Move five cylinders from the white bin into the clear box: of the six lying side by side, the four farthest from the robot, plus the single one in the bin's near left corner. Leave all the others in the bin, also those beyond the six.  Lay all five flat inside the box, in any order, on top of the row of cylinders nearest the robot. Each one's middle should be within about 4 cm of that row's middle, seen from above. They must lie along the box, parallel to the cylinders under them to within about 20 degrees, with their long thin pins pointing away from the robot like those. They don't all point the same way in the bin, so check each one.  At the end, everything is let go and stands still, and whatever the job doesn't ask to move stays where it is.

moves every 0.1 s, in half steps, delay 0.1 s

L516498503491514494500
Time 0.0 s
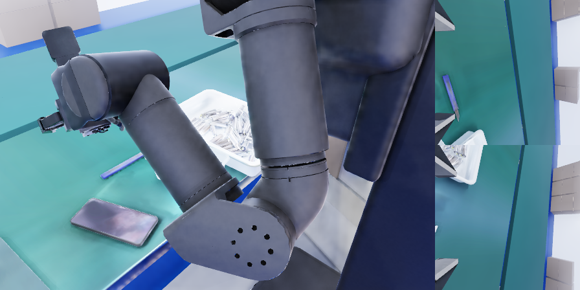C536 R537590522425558533541501591107e623583443 L435595402458558570584495554106e519581321

L531494507483526491500
L533486510479532492500
L537488510479532492500
L535490510479532494500
L536492512477534494500
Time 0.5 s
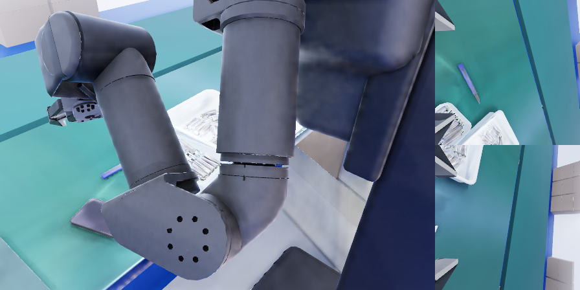C536 R537590522425558533541501591107e623583443 L443594403479572566594495535106e502575315

L536494512476534496500e405446486
L537494510476534498500
L534498506476532500500
L531498507475532502500
L531500507475530502500
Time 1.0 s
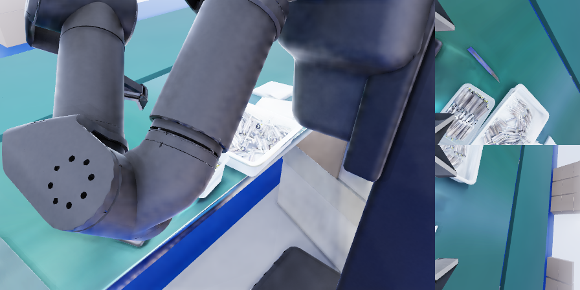C536 R537590522425558533541501591107e623583443 L454593406501585553600496506106e479561313

L529500507477532504500
L531502507477532506500
L537502510477534506500
L531502509476532508500
L531502509478532510500
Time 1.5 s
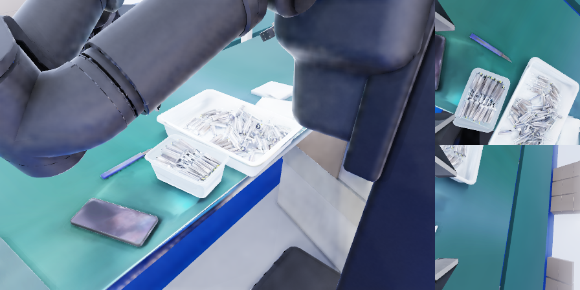C536 R537590522425558533541501591107e623583443 L464594407510594532598497478106e459542320

L531504509478534512500
L531506507478534512500
L531506507479534515500e453432587
L523504506482528513500
L517504507486522510500
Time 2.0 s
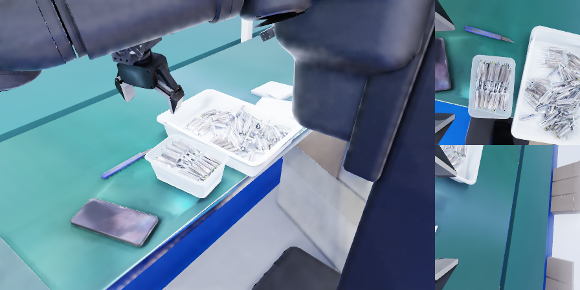C536 R537590522425558533541501591107e623583443 L473596409508599512588499453106e447528337

L508502503493512507500
L508502501495508505500
L508504501495508505500e493476531
L510504502493510505500e492474533
L508502501495510505500
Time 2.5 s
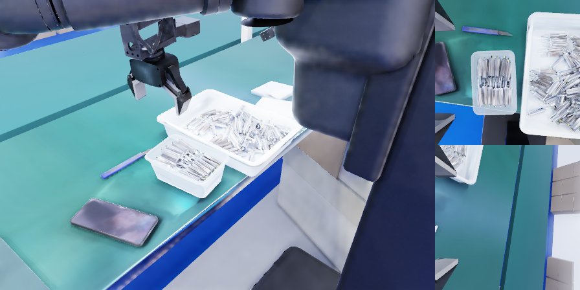C536 R537590522425558533541501591107e623583443 L476597410504600505582500443106e444522348

L508502503495510505500
L510504502495510505500
L510504502495508503500e497468530
L504502501e497468516
L496498499
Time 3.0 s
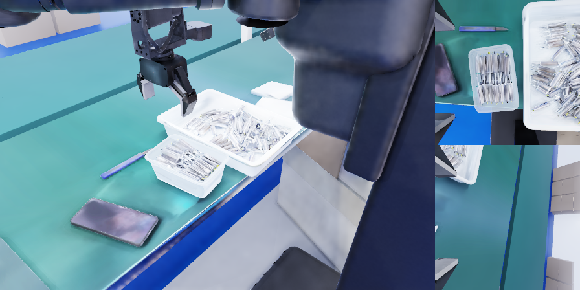C536 R537590522425558533541501591107e623583443 L479598411501600501578500437106e443518355

hold
hold
hold
L512514524495500495460
L524526549492500488460
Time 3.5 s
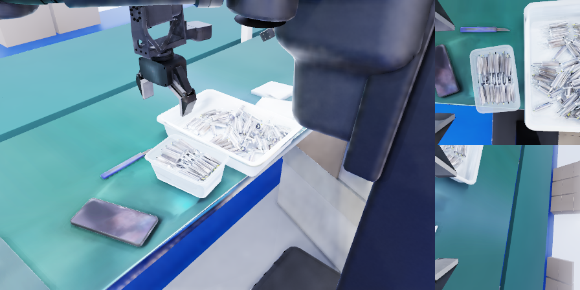C536 R537590522425558533541501591107e623583443 L478598411501600500578500437103e443516358

L523526542492500488460
L522528540491498490460e506488562
L526532549490500488460e510484573
L522534552488500490464
L521536554490500490479
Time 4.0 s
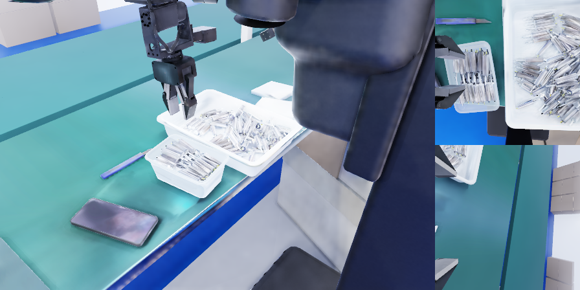C536 R537590522425558533541501591107e623583443 L485605424511599492577487438034e444516374

L525540553488500486491
L526540551488500486500e524502571
L524542551490498488500e529502570
L518542552490500490500
L520544552490500490500
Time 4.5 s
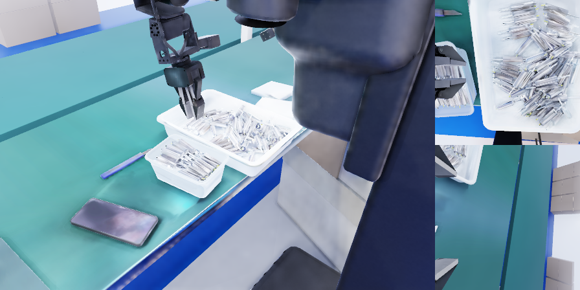C536 R537590522425558533541501591107e623583443 L491614437523596483574472439019e450519391

L525550547490500490500
L523552544491498490500
L520550538491498490500
L512534522495500495500
L510532512496500497500e516540511
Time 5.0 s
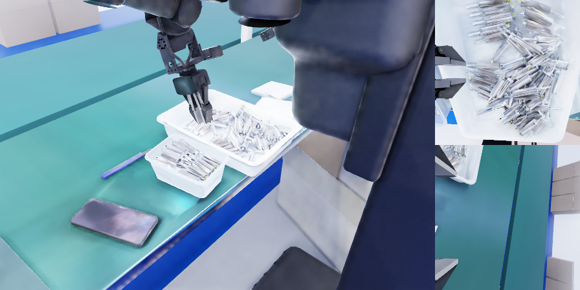C536 R537590522425558533541501591107e623583443 L497625449531592476572461442019e459526405

L511532508e513544504
L519530505497498495500
L515524507497500495500
L509520506
L506518501
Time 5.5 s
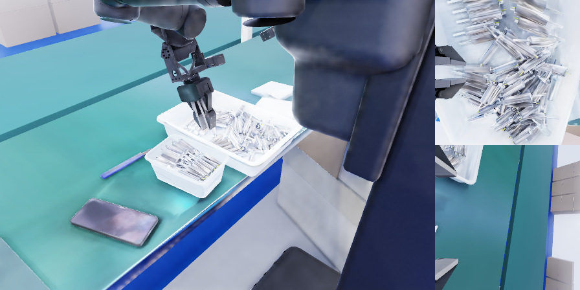C536 R537590522425558533541501591107e623583443 L499631451533591475571459443019e463533407

L506514501498500498500e507526497
L506512503e507528495
L508512501
L506512501
L506510503498500498500
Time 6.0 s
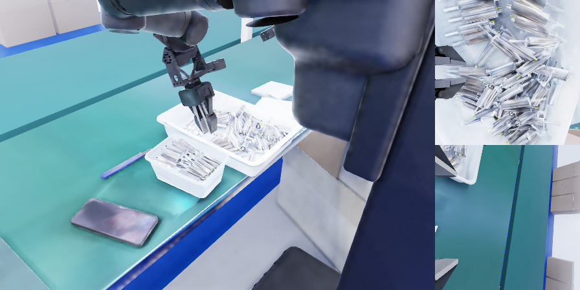C536 R537590522425558533541501591107e623583443 L500634452533591474571458443019e464537407

L506506501
L502504498
hold
hold
L503514496
L505526495
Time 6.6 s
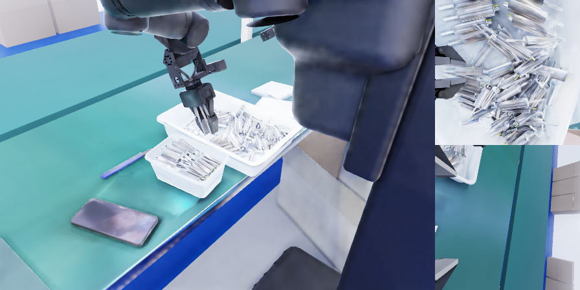C536 R537590522425558533541501591107e623583443 L500636452534590473570457443019e465538408

L508528491
L510522491
L507514495
L505512497e504524490
L502508498e504524490
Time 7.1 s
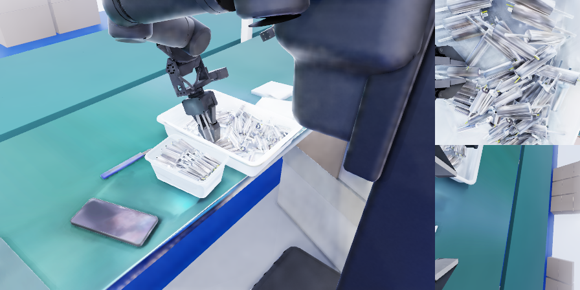C536 R537590522425558533541501591107e623583443 L502641451534590473570457443019e467542408

L509504497
L504500499500500498481
L504500499500500498481
L502502500500500500487
L502502500500500500487
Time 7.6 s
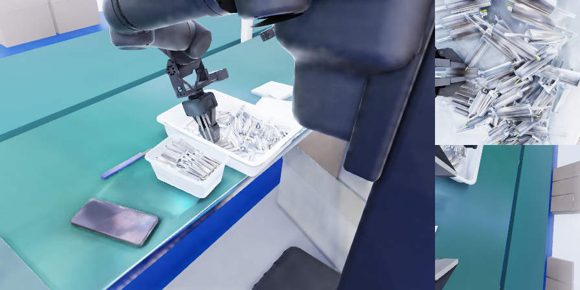C536 R537590522425558533541501591107e623583443 L502641451534590473570457443014e467544407

L502502500500500500487
L500480502501508504490
L495458503505518509490
L493440503506530511490
L492438501506536511490e488454508
L493444495504540511490e489458506
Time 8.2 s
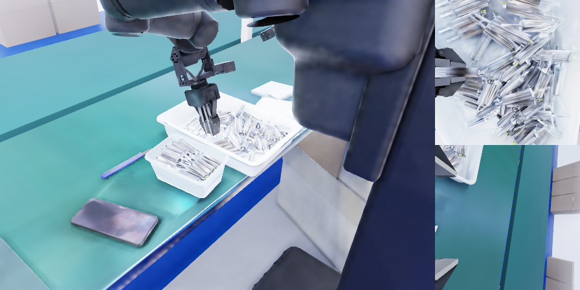C536 R537590522425558533541501591107e623583443 L501633451525593471563462432014e465538408

L496452489505538509490
L493462481505540509490
L492468474503540507490
L492474466503540507490
L490478464505540507490e481472483
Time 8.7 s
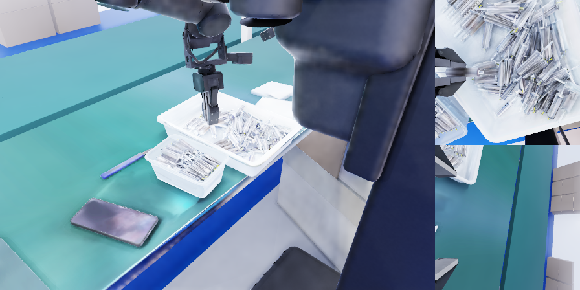C536 R537590522425558533541501591107e623583443 L500624447508595470538469413014e462527409

L491482456503540505490e477480478
L496486451504540503490
L493488448503540505490
L491490448503540505490
L489492445503540505490e480476474
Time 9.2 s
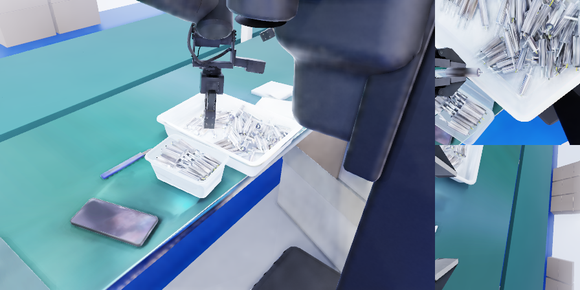C536 R537590522425558533541501591107e623583443 L499620436494596474506474404014e458519404

L487494443503540505490e480480472
L490496437502540502490
L488496439504540503490
L485498443504538503490
L487500447502532502490e488482478
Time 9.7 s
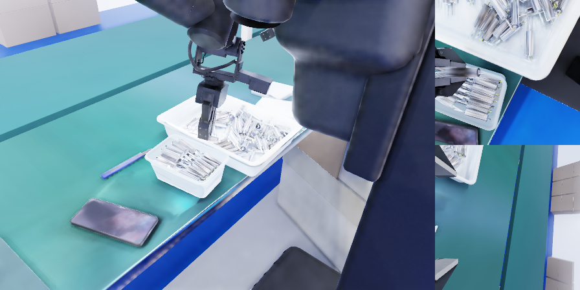C536 R537590522425558533541501591107e623583443 L496620423483597482471478407014e455512399

L489500458502524502490e488492478
L492504462500518500490
L493504472500516500490
L492504478500512502490
L495502483502510502490e492506486
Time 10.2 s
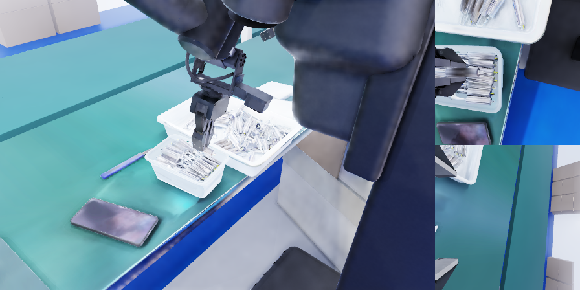C536 R537590522425558533541501591107e623583443 L494621414479597488454479414014e453509396

L496502485502508500490e491510484
L499504482498504500490
L498502486500506500490
L498502487500508500490
L496502487500508500490e492504486
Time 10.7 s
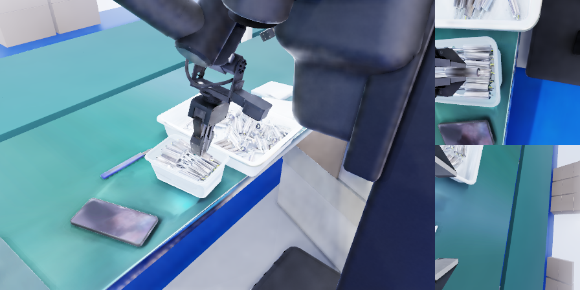C536 R537590522425558533541501591107e623583443 L494621411478597490448480417014e452510394

L497500493e492508486
L499500492
hold
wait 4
L501512496
L503522494
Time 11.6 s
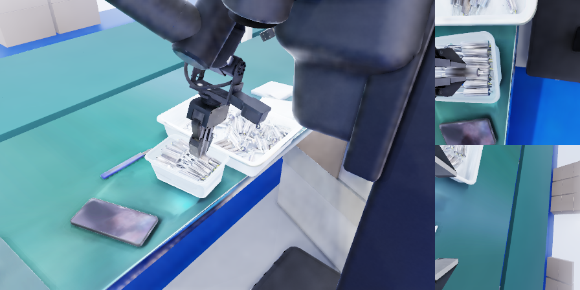C536 R537590522425558533541501591107e623583443 L493622410478597491446480418014e451511393

L501524496
L500520500
L500514502e495526491
L500510502e492524486
L500506500500498500514
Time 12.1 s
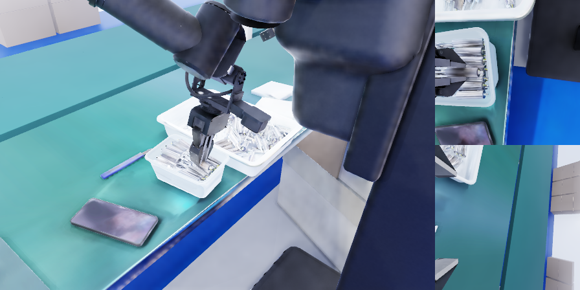C536 R537590522425558533541501591107e623583443 L493626409478597491446480418014e451515393

L500502502500498500506
hold
hold
hold
hold
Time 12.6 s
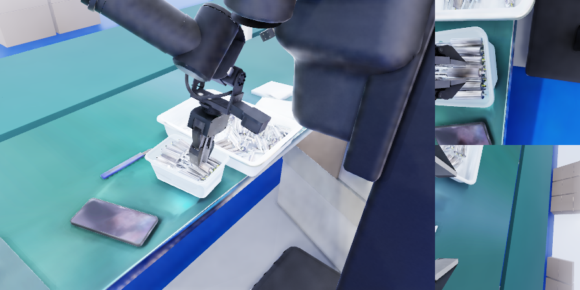C536 R537590522425558533541501591107e623583443 L493627409478597491446480418020e450516392

hold
L503480509498488502500
L504462515494476501500
L511462532494470499500
L511474542496466499500
L514484551496464499500
L514490551494464497500
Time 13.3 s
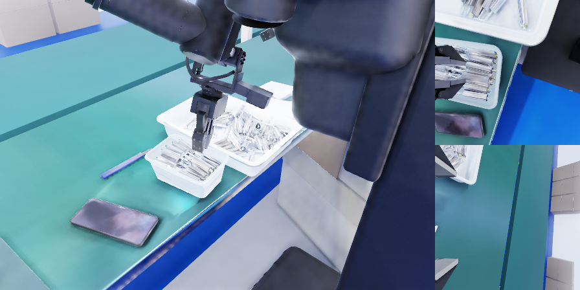C536 R537590522425558533541501591107e623583443 L494620414480596479468474409019e450518391

L515496553494464497500
L513498555492464497500
L515500555492464497500
L513502555494464497500
L515506553495464495500e520548516
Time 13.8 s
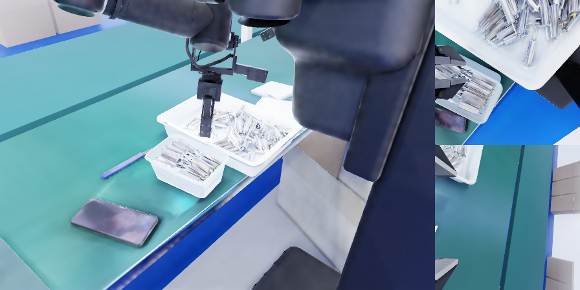C536 R537590522425558533541501591107e623583443 L498619426491594467498467406019e453527396

L513508553493464495500e520550516
L513512553493464495500
L513512553495464495500
L509516552495464493500
L510520550495464493500
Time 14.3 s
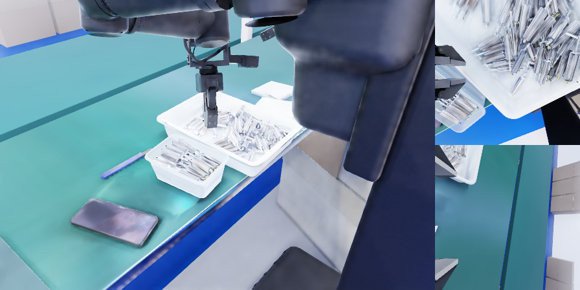C536 R537590522425558533541501591107e623583443 L500621439507592461526461412019e459537400

L508530548495462493500
L511532542495466493500
L506524525497478495500
L506524513498486498500
L505526507498490498500e515534494
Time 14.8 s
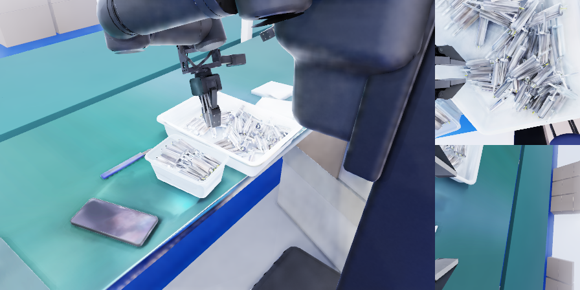C536 R537590522425558533541501591107e623583443 L502627448522590461546456423019e465545403

L508526503498490498500e515534494
L508524501498492498500
L506518503500494498500
L503514505500496498500
L504512503500496498500
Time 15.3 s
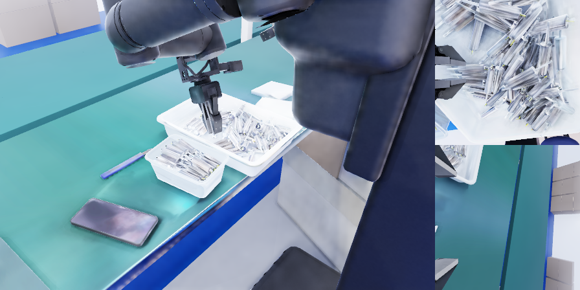C536 R537590522425558533541501591107e623583443 L503633449526589462550454427019e468551403

L504512503500496500500
L504512503500496500500
L504512503500496500500
L502506502
hold
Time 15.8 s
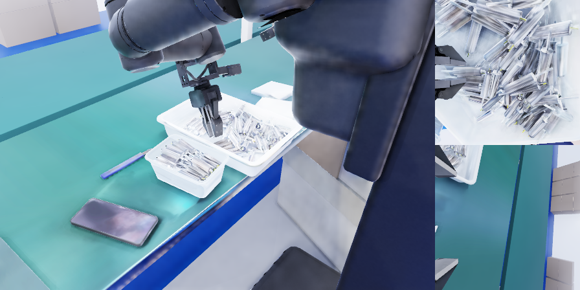C536 R537590522425558533541501591107e623583443 L504636449527589463552454429019e469553402

hold
hold
L502512498
L505524495
L508526491
L508522491
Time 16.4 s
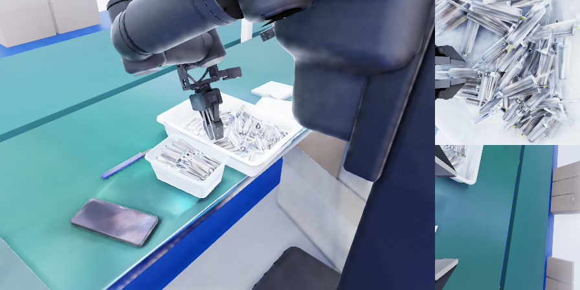C536 R537590522425558533541501591107e623583443 L504638449528589463553454429019e470554402

L505516493
L503512494
L501508496
L500506498
L500504498500502500481
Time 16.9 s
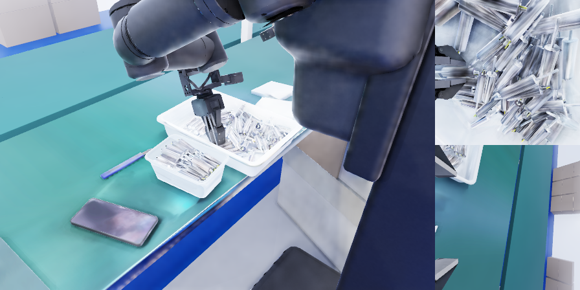C536 R537590522425558533541501591107e623583443 L505641448528589463553454429019e471556402

L498502498500502500481
L498502498500500500487
L498502498500500500487
L498502498500500500487
L498482502500506502490
L495462503501512504490
L493442503503524507490e482468509
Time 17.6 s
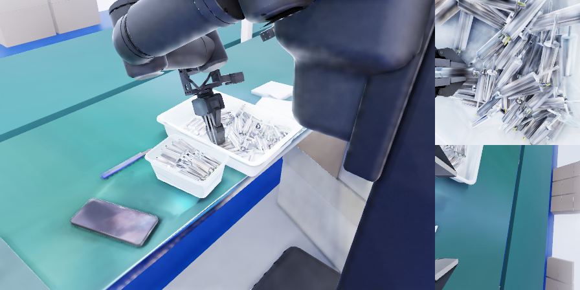C536 R537590522425558533541501591107e623583443 L505639447527589462551454427014e470555402

L493434505503532507490e480458511
L494440497503536507490
L491448494505538507490
L493458481503540505490
L492466474503538505490
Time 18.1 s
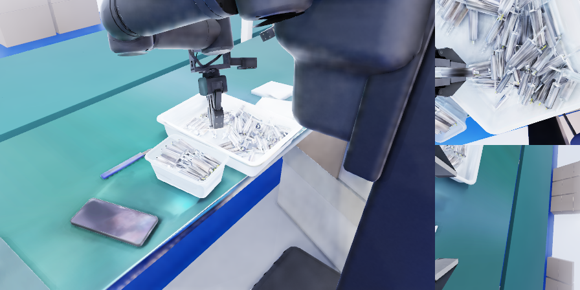C536 R537590522425558533541501591107e623583443 L504626446511591459530458414014e465545404

L491474468501538504490
L492478462501538504490
L491482456503538505490
L490484454503538505490
L490488452503538505490
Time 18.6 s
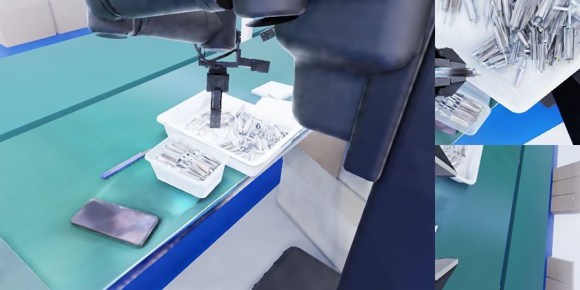C536 R537590522425558533541501591107e623583443 L502621437494592460501460408014e460537402

L490492450503538505490
L489494445501538504490
L487496443502538502490
L487498447502536502490
L488498451502532502490
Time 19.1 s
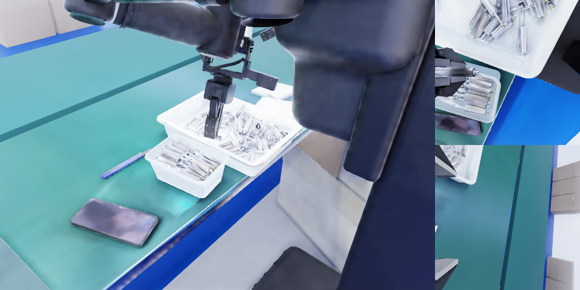C536 R537590522425558533541501591107e623583443 L500620424479592467472462412014e455530398

L490498464502524502490
L491502470502518502490
L494504477502514502490
L495504479500512500490
L494502485500510500490e492504486
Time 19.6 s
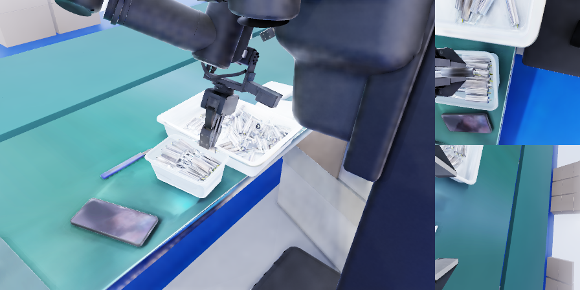C536 R537590522425558533541501591107e623583443 L498621416472592473457463418014e453526396

L494500489502508500490e494506487
L500502486500506500490
L500502488500508500490
L498502489500508500490
L497502491500506500490
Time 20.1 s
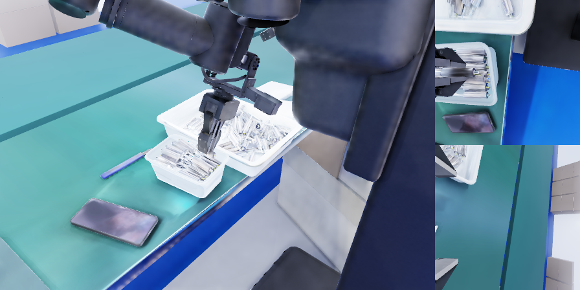C536 R537590522425558533541501591107e623583443 L497621412471592475451463421014e452526394

L497500495
hold
hold
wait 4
L502512502
L501524504
